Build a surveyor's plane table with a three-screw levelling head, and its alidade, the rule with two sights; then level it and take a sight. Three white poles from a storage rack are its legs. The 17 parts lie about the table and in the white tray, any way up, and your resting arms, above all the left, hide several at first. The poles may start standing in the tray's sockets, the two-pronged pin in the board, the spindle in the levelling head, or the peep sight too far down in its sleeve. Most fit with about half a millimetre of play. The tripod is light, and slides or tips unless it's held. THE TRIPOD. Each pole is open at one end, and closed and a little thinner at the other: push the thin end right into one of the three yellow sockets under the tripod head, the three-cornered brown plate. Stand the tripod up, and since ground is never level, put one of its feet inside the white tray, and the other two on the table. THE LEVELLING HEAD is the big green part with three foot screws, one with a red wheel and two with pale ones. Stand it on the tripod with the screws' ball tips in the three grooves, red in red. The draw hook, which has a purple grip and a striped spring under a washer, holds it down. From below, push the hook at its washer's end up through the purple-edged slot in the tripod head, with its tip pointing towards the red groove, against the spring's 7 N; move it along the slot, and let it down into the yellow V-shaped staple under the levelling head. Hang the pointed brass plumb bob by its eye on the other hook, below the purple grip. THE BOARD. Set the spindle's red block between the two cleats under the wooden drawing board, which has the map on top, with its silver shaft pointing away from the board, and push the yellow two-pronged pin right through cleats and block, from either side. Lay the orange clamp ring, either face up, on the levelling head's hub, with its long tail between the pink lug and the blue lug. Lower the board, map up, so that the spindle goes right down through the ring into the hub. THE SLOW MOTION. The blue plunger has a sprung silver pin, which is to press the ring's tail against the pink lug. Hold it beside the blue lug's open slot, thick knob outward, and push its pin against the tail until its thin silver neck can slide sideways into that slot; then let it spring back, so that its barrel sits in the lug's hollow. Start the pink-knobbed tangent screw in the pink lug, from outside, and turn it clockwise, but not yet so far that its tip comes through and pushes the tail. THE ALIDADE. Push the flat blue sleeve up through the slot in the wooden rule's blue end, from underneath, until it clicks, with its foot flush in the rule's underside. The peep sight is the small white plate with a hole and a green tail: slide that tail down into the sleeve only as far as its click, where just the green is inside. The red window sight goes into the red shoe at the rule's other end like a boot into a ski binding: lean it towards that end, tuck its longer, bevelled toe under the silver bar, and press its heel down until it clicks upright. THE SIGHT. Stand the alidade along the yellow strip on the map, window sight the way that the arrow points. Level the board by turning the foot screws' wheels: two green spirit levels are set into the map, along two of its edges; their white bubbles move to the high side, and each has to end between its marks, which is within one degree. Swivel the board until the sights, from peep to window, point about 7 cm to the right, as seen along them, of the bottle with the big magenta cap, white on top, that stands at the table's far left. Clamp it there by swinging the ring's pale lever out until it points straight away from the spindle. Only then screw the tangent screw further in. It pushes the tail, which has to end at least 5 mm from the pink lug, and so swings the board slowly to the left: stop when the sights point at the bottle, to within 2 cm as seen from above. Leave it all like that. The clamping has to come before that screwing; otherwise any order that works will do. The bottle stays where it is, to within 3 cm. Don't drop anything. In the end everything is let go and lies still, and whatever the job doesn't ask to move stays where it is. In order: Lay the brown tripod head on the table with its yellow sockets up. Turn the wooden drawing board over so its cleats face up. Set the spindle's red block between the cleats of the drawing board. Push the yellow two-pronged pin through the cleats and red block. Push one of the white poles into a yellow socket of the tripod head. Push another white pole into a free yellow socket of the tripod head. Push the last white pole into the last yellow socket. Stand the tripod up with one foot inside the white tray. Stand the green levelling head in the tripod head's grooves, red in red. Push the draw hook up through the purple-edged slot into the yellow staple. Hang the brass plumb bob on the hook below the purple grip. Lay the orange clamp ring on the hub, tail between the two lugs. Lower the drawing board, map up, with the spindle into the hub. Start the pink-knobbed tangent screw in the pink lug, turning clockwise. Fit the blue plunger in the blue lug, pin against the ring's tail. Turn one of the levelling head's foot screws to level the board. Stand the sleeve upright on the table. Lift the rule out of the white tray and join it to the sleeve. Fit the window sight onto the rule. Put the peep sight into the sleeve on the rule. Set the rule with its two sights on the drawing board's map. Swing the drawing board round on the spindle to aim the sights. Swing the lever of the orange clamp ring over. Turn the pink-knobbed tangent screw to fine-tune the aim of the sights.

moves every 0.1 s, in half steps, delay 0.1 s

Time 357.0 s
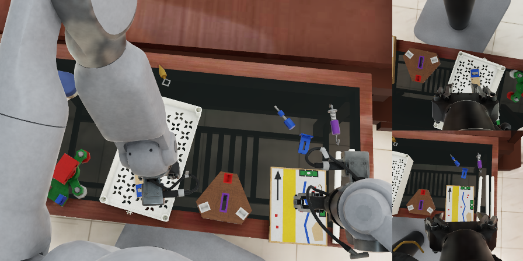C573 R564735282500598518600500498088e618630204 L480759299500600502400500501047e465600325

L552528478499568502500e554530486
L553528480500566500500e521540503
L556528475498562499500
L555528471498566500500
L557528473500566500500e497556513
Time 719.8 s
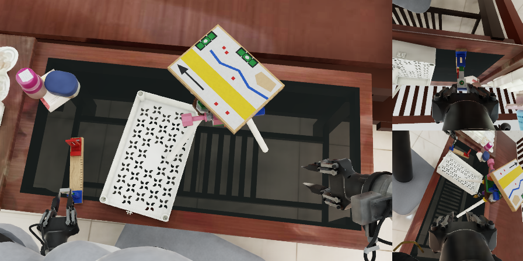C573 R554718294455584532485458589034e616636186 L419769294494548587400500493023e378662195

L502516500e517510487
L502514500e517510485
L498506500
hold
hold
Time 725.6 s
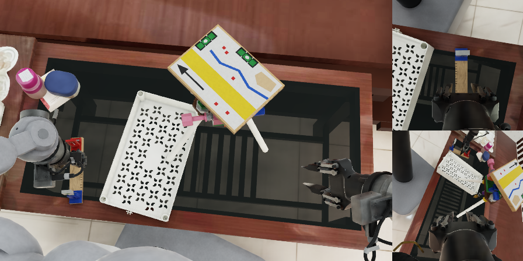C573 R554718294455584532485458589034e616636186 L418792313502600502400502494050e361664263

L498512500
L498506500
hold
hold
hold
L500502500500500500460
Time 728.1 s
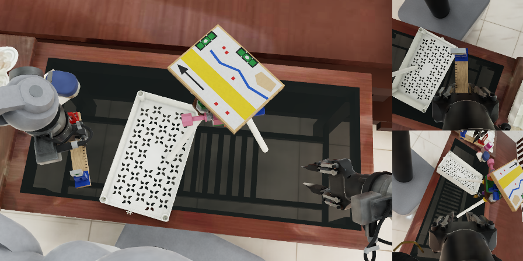C573 R554718294455584532485458589034e616636186 L430747317500600500403500478034e360626284

L587388531503484495490e557382576
L596388537504484493490e587288620
L584374538502476501490e609230633
L598352545502472501490e627202633
L618338548502468501490e652172634
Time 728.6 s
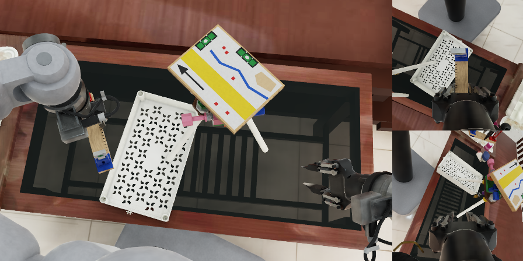C573 R554718294455584532485458589034e616636186 L445728321501600500406501467034e363635288

L629326553501466504490e674142629
L638318562502464508490e696116621
L640310571505460511490e715098604
L641312583508456516490e734090582
L635318599511452520490e745100553
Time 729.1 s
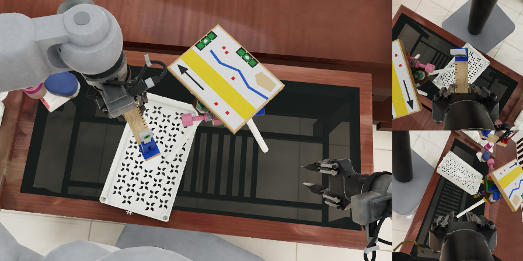C573 R554718294455584532485458589034e616636186 L471711322508599493410504456034e379625307

L631348615516448523490e752140524
L622380636523442525490e743212497
L612442637527454518490e702338491
L600518582516482504490
L554566517499494502490
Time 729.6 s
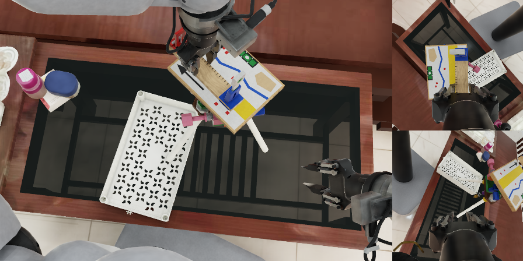C573 R554718294455584532485458589034e616636186 L504692340500600501426500432034e423578318

L532564504
L515550500e531510509
L503544497e526502504
L496524501
L498508499
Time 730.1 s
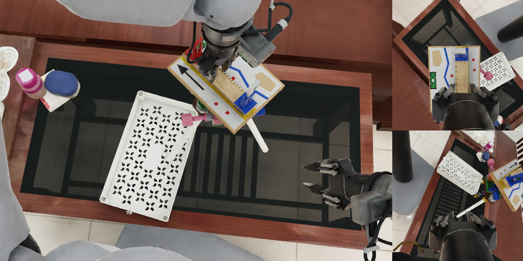C573 R554718294455584532485458589034e616636186 L510705342499600501427500431034e435583322

hold
hold
L501504498497500497490
L501506496495500495490
L497506497
L500506498
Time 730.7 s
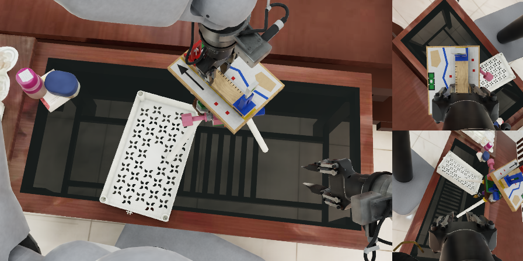C573 R554718294455584532485458589034e616636186 L510706341500600499427499431034e435584323

L500506498e507492496
L500508498e509490496
L500500500
hold
hold
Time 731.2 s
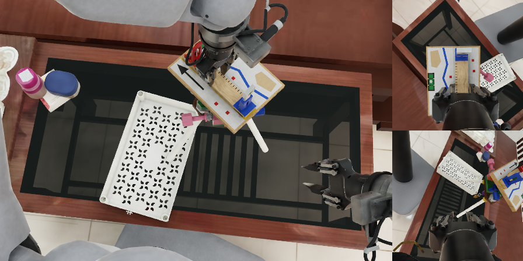C573 R554718294455584532485458589034e616636186 L510707341501600498427500431034e436583322

hold
L500500500500500500514
L500500500500500500514
L500500500500500500512
hold
hold
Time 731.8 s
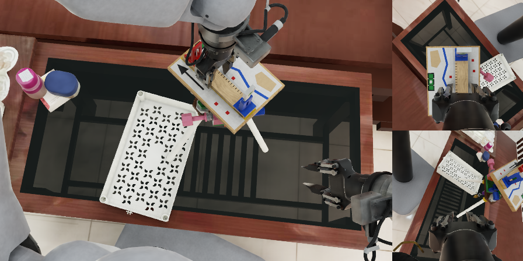C573 R554718294455584532485458589034e616636186 L510707341501600498427499431046e435582322

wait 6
R476504519522502505492 L500464500
R454510539546504509492 L498426500
R439518528548502510494 L503406505
R437518529548502510500 L503406503
R440518532548504508500 L477420522494500491500
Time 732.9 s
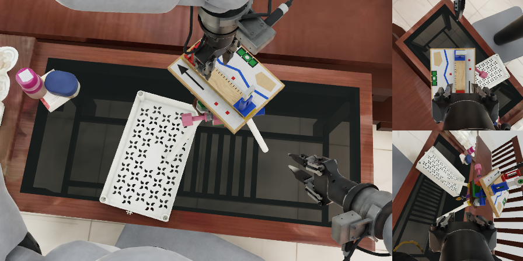C573 R546719303453566558490430571027e615638182 L509693340500600498427498431047e431578318

R440520532548506508500 L452436539488500485500
R441518534550508508500 L422492557482496480500
R444524533549508506500 L412540558475496475500
R450524529542508504500 L409578548474494478500
R460524529536510503500 L422592543477496481500
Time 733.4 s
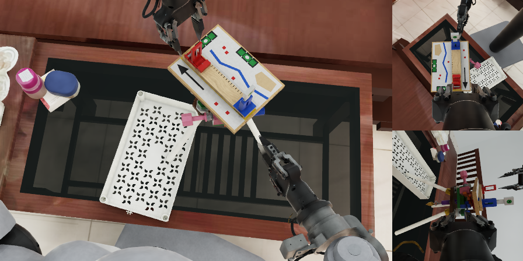C573 R532721314455527585498405530026e613653189 L495688351517597482426500432047e412583317

R467518525532510502500e468584527 L447586526482498486500
R472520520527508501500e464576522 L459576519487496491500e475562517
R480514520523508500500 L474562511492498492500e485550514
R482512519520508499500 L481556507492498494500
R490506511510504499500 L490534502
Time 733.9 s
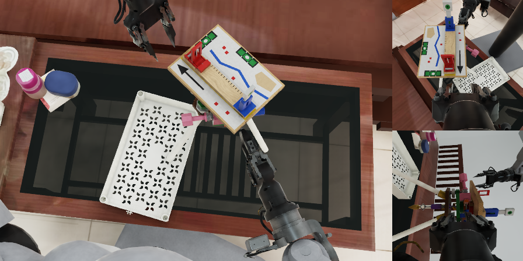C573 R523723320461502592501400503026e606671197 L484707356528591470427500432047e404598321

R499508502 L494514501
R502502501
hold
hold
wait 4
R495500514 L500500500500500500460
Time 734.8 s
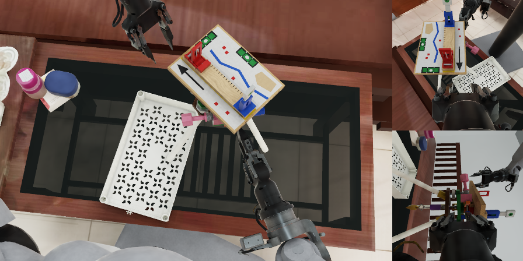C573 R522724321462500593501400500026e604674199 L482710357528591469427499431047e404600322

R491500521502500501500 L500500500500500500460
R491500521 L500500500500500500467
R494504516 L500500500500500500486
R497500511
R498500509
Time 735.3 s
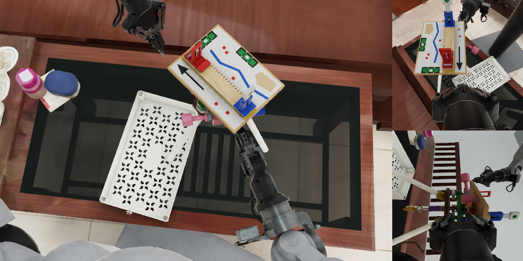C573 R520725325462499593501400499026e602677202 L483710357529591469427499431000e404600322

R497500511
R495500514
R495500514
R496502509e491512498
R499500504e494508493
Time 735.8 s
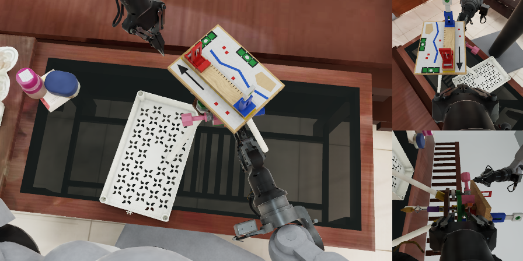C573 R520725328462499593501400499026e601678203 L483710357529591469427499431000e404600322

hold
hold
hold
hold
R500502498500502500474
R500500500500502500474
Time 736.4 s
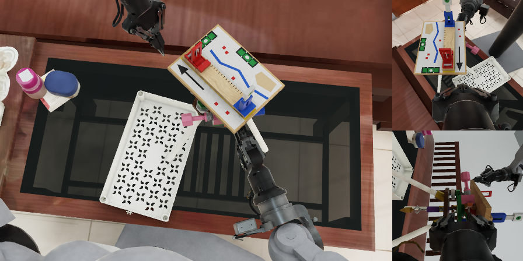C573 R520725328463499593501400499021e601679203 L483710357529591469427499431000e404600322

R498498500500500500485
R498498500500500500491
R498498500500500500491
R498498500500500500491
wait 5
L498502500
hold
hold
hold
hold
L513500486
L527500475
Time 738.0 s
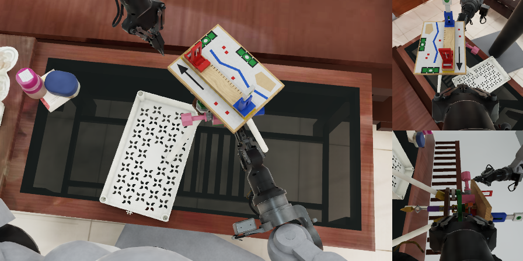C573 R520725328463499593501400499010e600679203 L483710356529591469428499431000e404600322

L526498473
L520496480
L509496487500496500500
L505496488500494500500
L501496487500492498500
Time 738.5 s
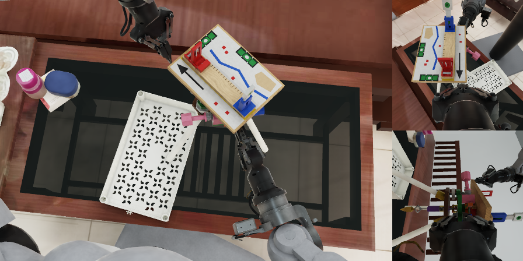C573 R520725328463499593501400499010e600679203 L487710352529591470429499430000e404599322

L501498487500490498500
L500498485500492500500
L500498485500492500500
L500498485500492500500
L500498485500492500500
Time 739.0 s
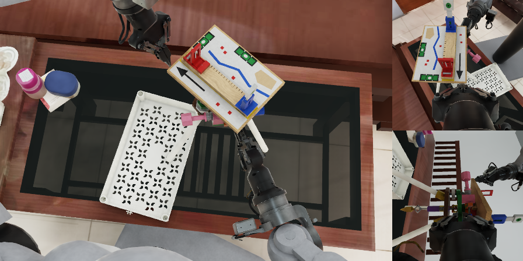C573 R520725328463499593501400499010e600679203 L486710350531591473435500424000e400599320

L500498485500492498500
L500498485500490498500
L498498486500490500500
L500498485500492500500
L500498485500492500500
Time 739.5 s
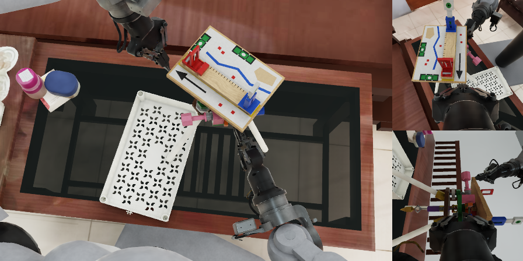C573 R520725328463499593501400499010e600679203 L486710347534591476442500419000e396599318

L502498485498492499500
L502498485498492499500
L501498487500490500500
L503498487500492500500e481510490
L502498485500492500500e481510490
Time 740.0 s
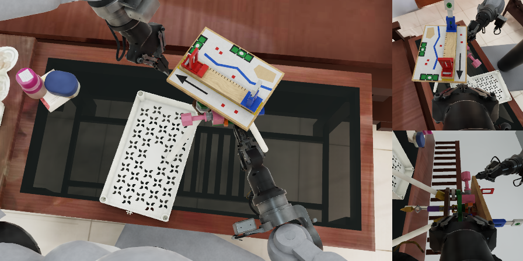C573 R520725328463499593501400499010e600679203 L486710345536591479449500414000e392599315

L504498484500492498500
L504498484500492498500
L503496487500492500500
L502496485500492500500
L502498485500492498500
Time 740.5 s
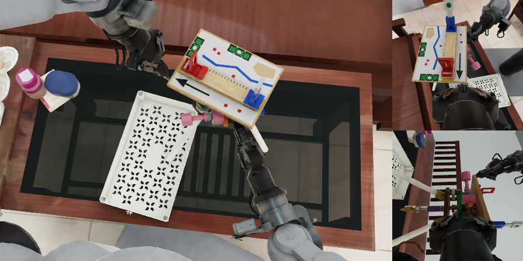C573 R520725328463499593501400499010e600679203 L486710342537591482457500410000e388601313

L502498485500492498500
L502498491
L502498493
hold
hold
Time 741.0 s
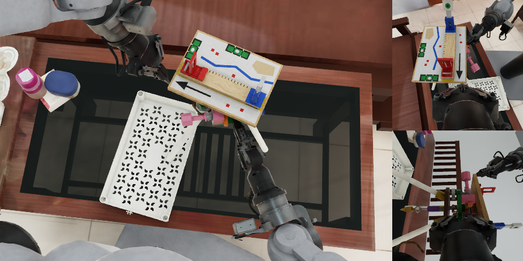C573 R520725328463499593501400499010e600679203 L486710341539591484460500408000e386602312

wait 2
L501498496500496500500
L503498495500494500500
L502500491500494500500
L502500493500494500500
L500500494
hold
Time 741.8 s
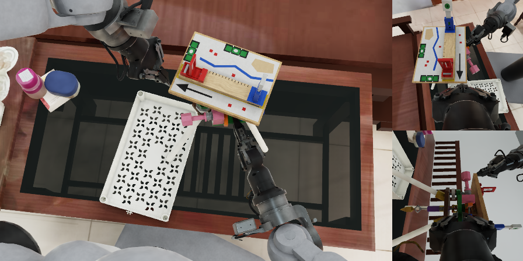C573 R520725328463499593501400499010e600679203 L486710339539591485465500407000e385602311

hold
hold
L479484514
L459468525
L455470534494480491500
L460480529485462483500
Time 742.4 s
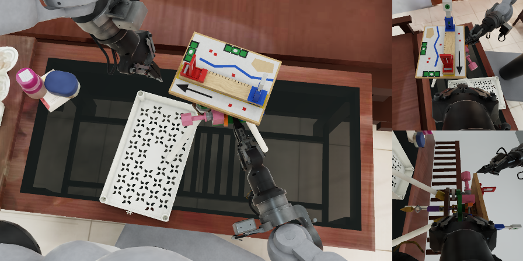C573 R520725328463499593501400499010e600679203 L481706341541590485467499406000e380604307

L470502518476452477500
L485512512472450472500
L487522505468450473500
L490524501464450474500
L498526499460454473500
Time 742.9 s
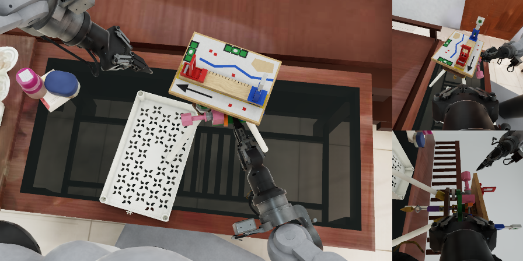C573 R520725328463499593501400499010e600679203 L477706345567574488506479403000e367616296

L500526498458458474500
L501528498456460474500
L503528495454462473500
L506532490452468473500
L509532487450472474500
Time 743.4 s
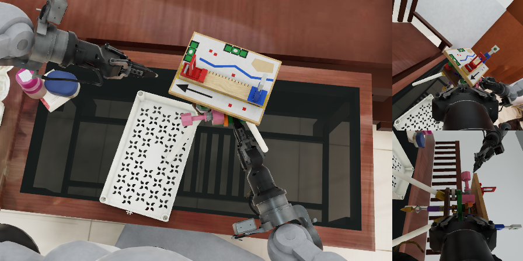C573 R520725328463499593501400499010e600679203 L480709345588547493527437427000e366621295

L515534486448474474500e532518543
L516534483447476472500e537528548
L524530481449482470500
L528532478449486472500
L530530480457490478500
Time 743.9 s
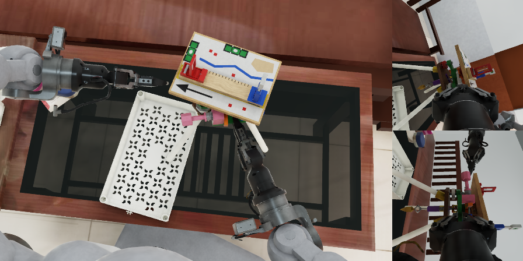C573 R520725328463499593501400499010e600679203 L486714342599516499515406471000e376625307

L528526478464494482500
L528516482471498485500
L528516482476498486500
L518510489487498491500e510528506
L504508493e497514495
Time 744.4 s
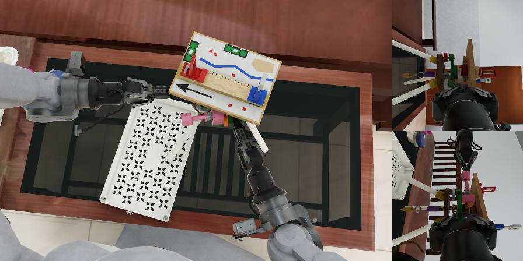C573 R520725328463499593501400499010e600679203 L493717338600500501500400499000e385634315

hold
hold
hold
L500504498
hold
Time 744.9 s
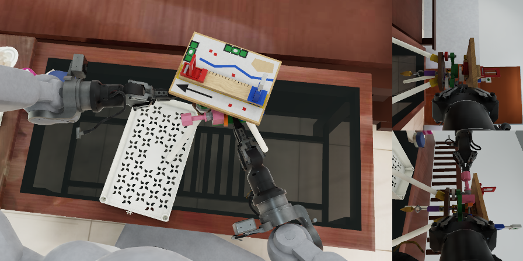C573 R520725328463499593501400499010e600679203 L494718338600500501500400499000e385636315

hold
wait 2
L518500497
L536500495
L540496494
L532498498
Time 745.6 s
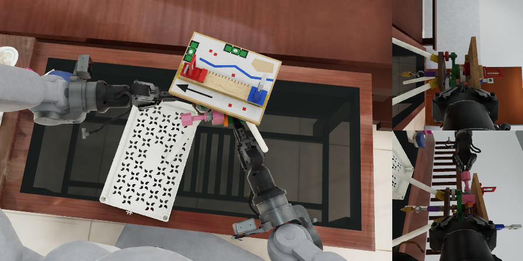C573 R520725328463499593501400499010e600679203 L497718338600500501500400499000e387637316

L511500510
L494498516
L483500523
L484498525e490502492
L486498524e490504492
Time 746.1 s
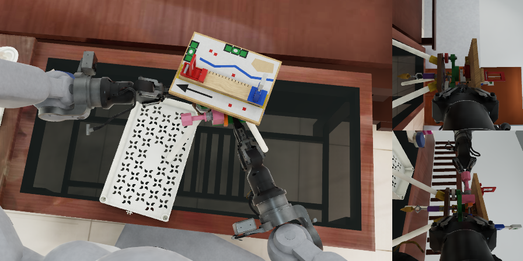C573 R520725328463499593501400499010e600679203 L498718340600500501500400500000e388638317

L488498524
L493500514
L495500514
L497500513
L499498511
